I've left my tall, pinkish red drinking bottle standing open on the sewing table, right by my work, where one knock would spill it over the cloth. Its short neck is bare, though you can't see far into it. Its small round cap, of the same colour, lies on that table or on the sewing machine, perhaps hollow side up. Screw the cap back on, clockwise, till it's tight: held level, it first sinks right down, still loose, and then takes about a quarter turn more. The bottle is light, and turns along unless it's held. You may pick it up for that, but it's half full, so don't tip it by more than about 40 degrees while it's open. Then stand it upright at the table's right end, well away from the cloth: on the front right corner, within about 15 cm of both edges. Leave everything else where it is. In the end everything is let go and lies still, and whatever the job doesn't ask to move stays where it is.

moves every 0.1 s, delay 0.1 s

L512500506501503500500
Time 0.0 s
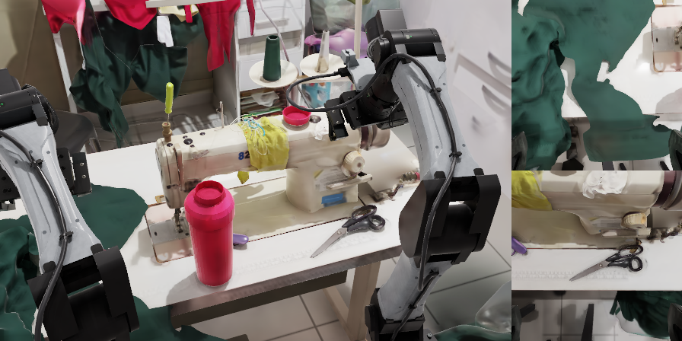C539 R547647460483587547594501533098 L420650418487588545596499529098

L524500512502506499500
L534501517503508499500
L537499519505507499500
L537498517505506498500
L537497516505506498500
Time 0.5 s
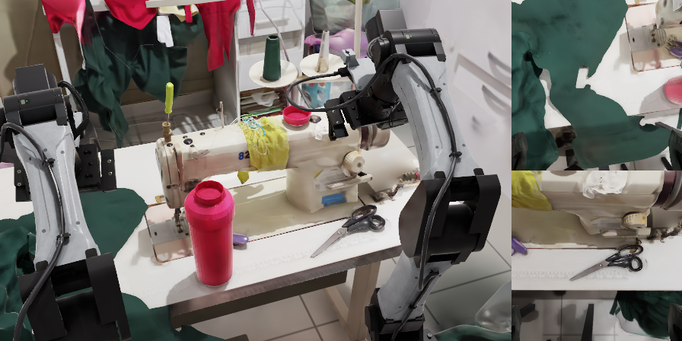C539 R547647460483587547594501533098 L431651424494588548599498517098

L538498517505506498500
L537499517505506498500
L537499517505506498500
L536499518504506498500
L536500519504506498500
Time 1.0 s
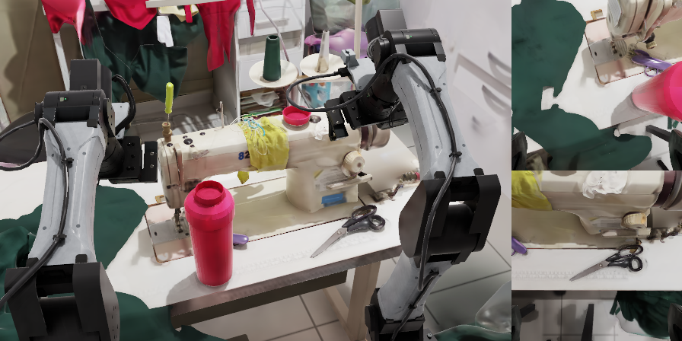C539 R547647460483587547594501533098 L448650431503584554600495502098

L536502522503506498500
L536503523503506498500
L535503522503506498500
L535500524505506499500
L535499525505507499500
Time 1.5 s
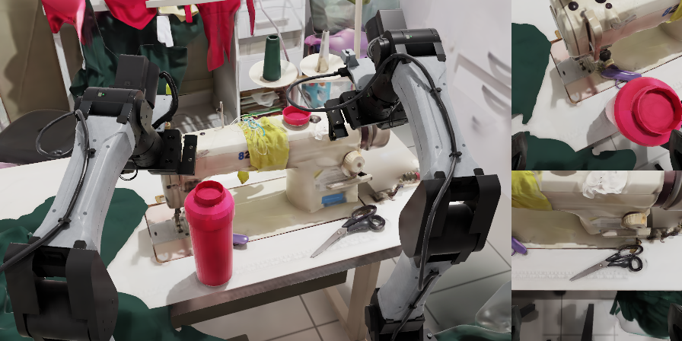C539 R547647460483587547594501533098 L465651441512581558599494488098

L534498525505507499500
L534496527506507498500
L535491529507507498500
L535489529508507498500
L535489531508507498500
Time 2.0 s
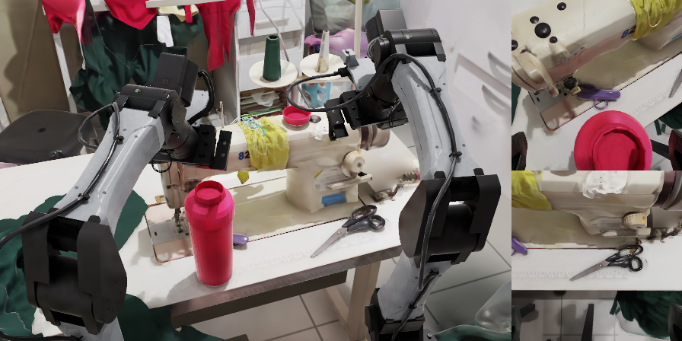C539 R547647460483587547594501533098 L478654450519578559597494477098

L534490532508507498500
L533489532508508498500
L533490532508508498500
L534489533509509498500
L534489533509509499500
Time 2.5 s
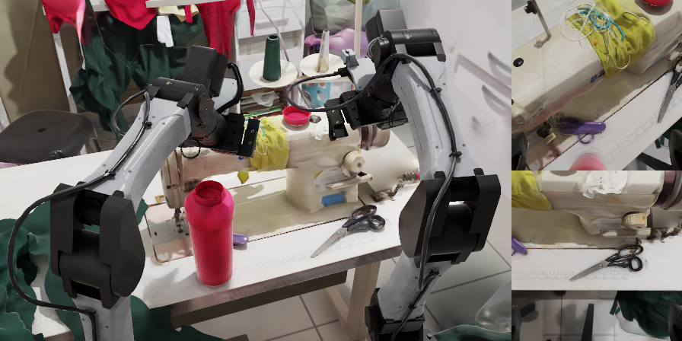C539 R547647460483587547594501533098 L492654464526573564595495468098

L535490533509510499500
L536490534509511498500
L535490533509511498500
L536491533508511498500
L536492532508511498500
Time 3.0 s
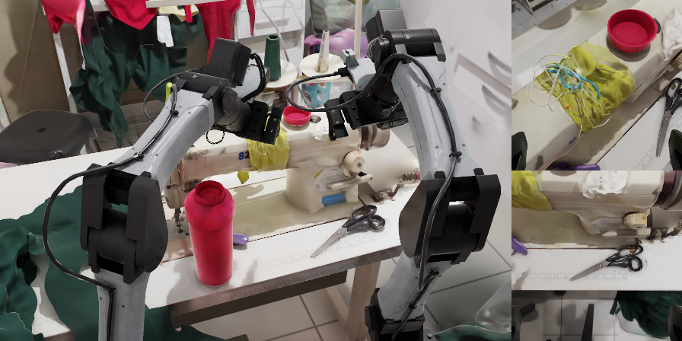C539 R547647460483587547594501533098 L502654476532568566591497459098

L535492530508510498500
L527492521507508498500
L523495517506507498500
L520497515505506498500
L519499515504505498500
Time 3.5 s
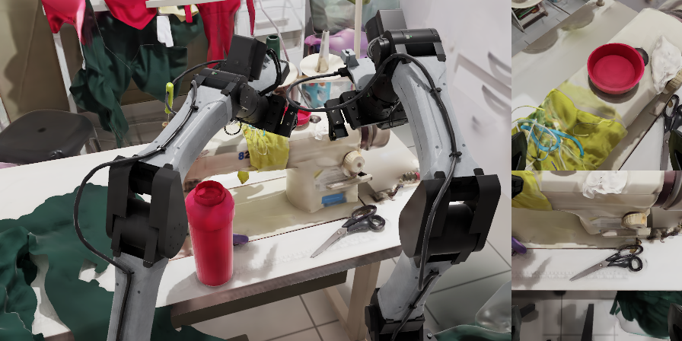C539 R547647460483587547594501533098 L511656486537564567588499452098

L517501513503504498500
L516499511503504498500
L515496509504504498500
L514494509504504498500
L514495508504503498500
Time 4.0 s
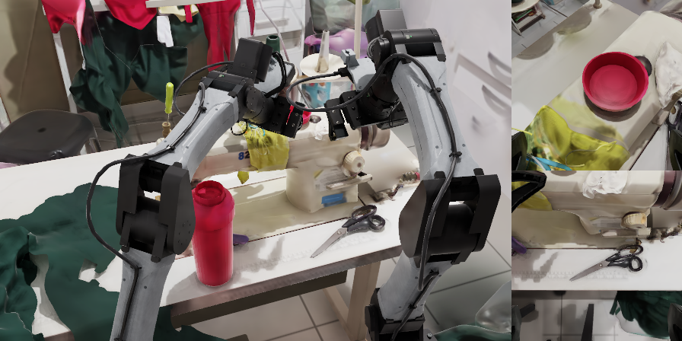C539 R547647460483587547594501533098 L514659490538564567587499451098

L514496509504503498500
L514497508503503498500
L512496506503503498500
L510494504503503498500
L509492503503503498500
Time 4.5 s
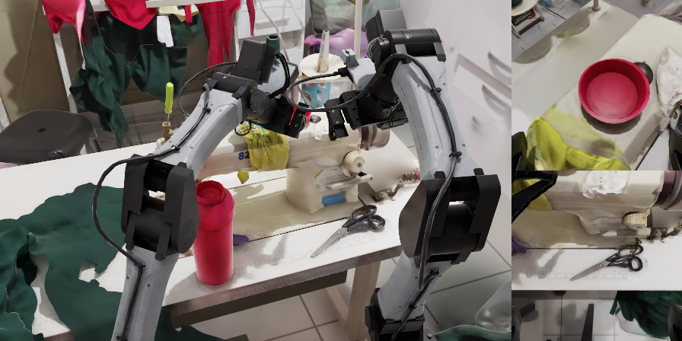C539 R547647460483587547594501533098 L516660492539563567587500450098

L509493502502503498500
L509493502503503498500
L509493502503503498500
L507495501
L505497500
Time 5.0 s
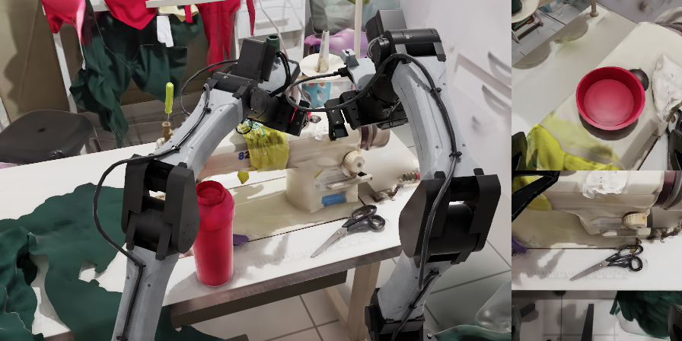C539 R547647460483587547594501533098 L517659493541561568586499449098

L503498501
hold
hold
hold
hold
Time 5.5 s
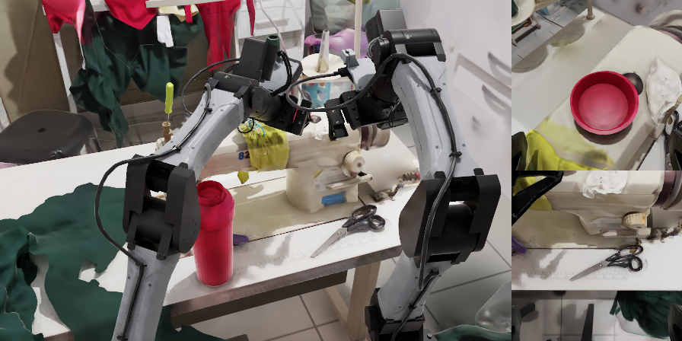C539 R547647460483587547594501533098 L518659493542560568585499448098

L504500505501500500477
L509499510502501499477
L512504514502502499489
L511508513
L509510511500502500500
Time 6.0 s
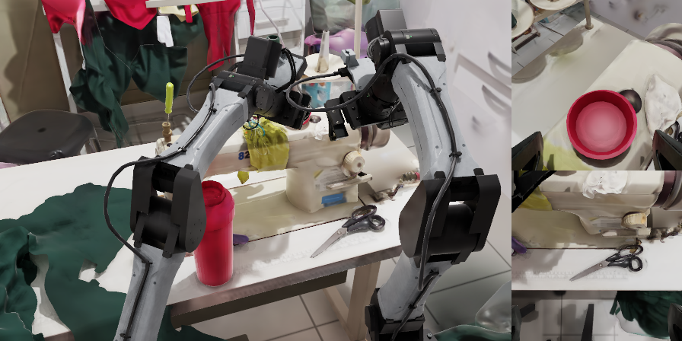C539 R547647460483587547594501533098 L522658497544557569584500446076

L506507507
L504506504
L503506502
L502508502
L503509503
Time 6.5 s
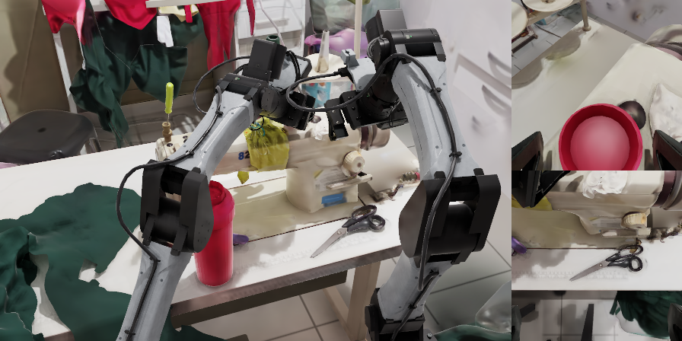C539 R547647460483587547594501533098 L524661500545557569584500445076

L503511504
L502510503
L501506502
L500503500
L500503500
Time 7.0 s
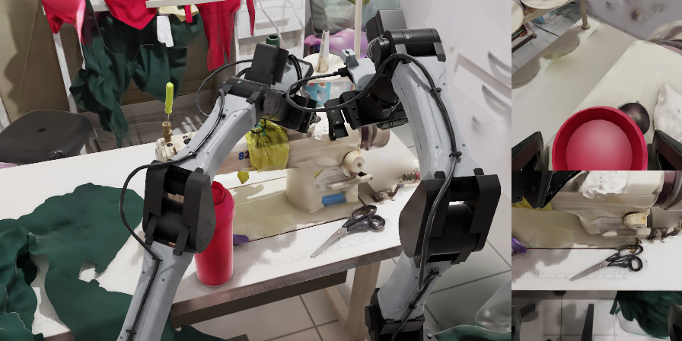C539 R547647460483587547594501533098 L525663501545557569584500445076

L500503500
L499503500
L499503500
L499502500
L499503500
L499502500
L499502500
L499502500
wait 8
L500501500500500500460
L500501500500500500460
L500502500500500500460
L500502500500500500460
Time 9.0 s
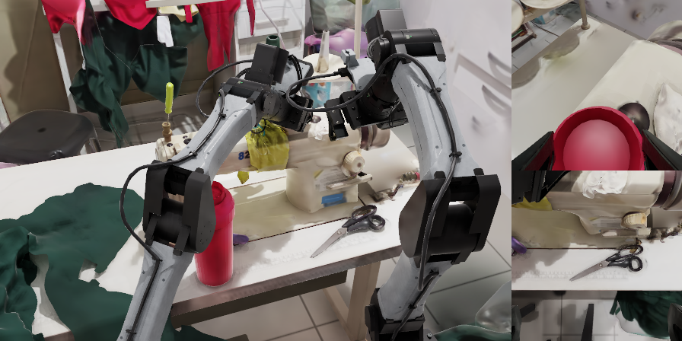C539 R547647460483587547594501533098 L525663501545557569584500445059

L500502500500500500460
R495498498503498503500 L495491493
R490496496506496506500 L491481486
R484494492509494509500 L485471477498500497490
R480491488511493512500 L481462470498499493490
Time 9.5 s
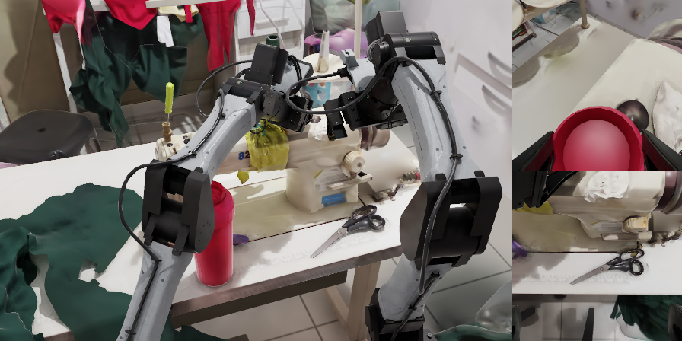C539 R546647460481585549594501534098 L524663499545558568583499445059

R478491487510492512500 L482455470499499491490
R474492485510490514500 L479451469498497485490
R471492485512489516500 L476451467497496480490
R468491483513488517500 L476456465495495476490
R467490481513488518500 L478459464494496474490
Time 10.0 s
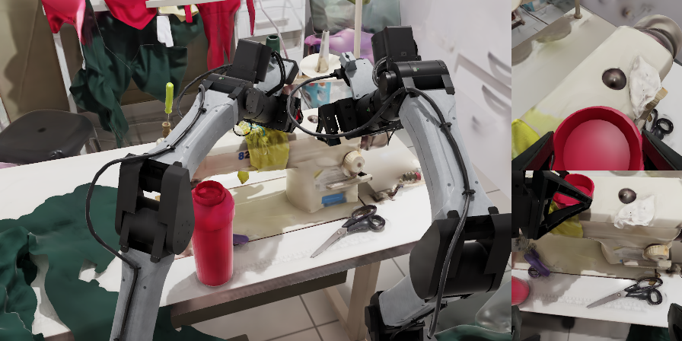C539 R539643457465570562590506544098 L518657488550558564584486447059

R467490481512488518500 L480462464493496474490
R468492481510488518500 L481465463492496474490
R468493481510487518500 L481466464492496474490
R469493481510487518500 L481465464492497474490
R469494481510487518500 L481464464492497473490
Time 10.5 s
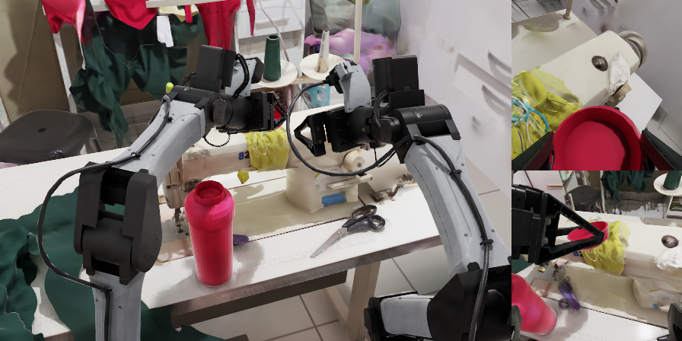C539 R528639452443545569580511558098 L509650476561549562579456456059

R470494480509488518500 L481465465492497474490
R471495480508488517500 L481465464491498474490
R473495481508488517500 L482466465491498474490
R474497483508489516500 L481466465491498474490
R474499483508489515500 L482467465490499474490
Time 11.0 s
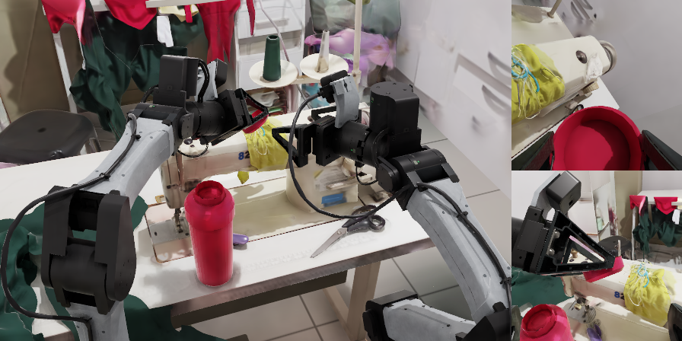C539 R517633446426513566567512573098 L501642465571536561564430467059

R475497483508489515500 L481467466490499474490
R477497485508490515500 L481467466490500475490
R478499487508491514500 L481468466490500475490
R478499488508492514500 L482467466490500475490
R478500490508493514500 L482468466489500475490
